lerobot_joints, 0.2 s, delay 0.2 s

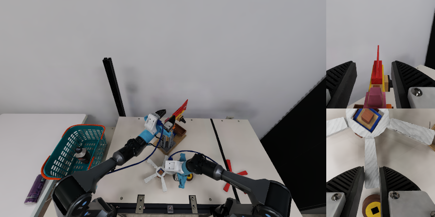R joints 48 79 -46 4 43 -37, 182 -55 66, 17 28 -95, 98 -11 14, 22. L joints -36 83 -54 9 -28 -7, 387 -8 325, 78 -63 6, -63 -78 -1, 47. Camera -87 36 853, 70 -2 -71, 1 -100 3
{"right_j1.pos": 48.4, "right_j2.pos": 78.7, "right_j3.pos": -45.6, "right_j4.pos": 3.6, "right_j5.pos": 42.6, "right_j6.pos": -37.4, "right_grip.pos": 23, "left_j1.pos": -36.4, "left_j2.pos": 83.5, "left_j3.pos": -54.2, "left_j4.pos": 8.8, "left_j5.pos": -27.6, "left_j6.pos": -7.2, "left_grip.pos": 50}

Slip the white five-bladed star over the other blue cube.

{"right_j1.pos": 48.5, "right_j2.pos": 79.0, "right_j3.pos": -44.6, "right_j4.pos": 3.8, "right_j5.pos": 41.3, "right_j6.pos": -37.8, "right_grip.pos": 0, "left_j1.pos": -36.4, "left_j2.pos": 83.5, "left_j3.pos": -54.2, "left_j4.pos": 8.8, "left_j5.pos": -27.6, "left_j6.pos": -7.2, "left_grip.pos": 50}
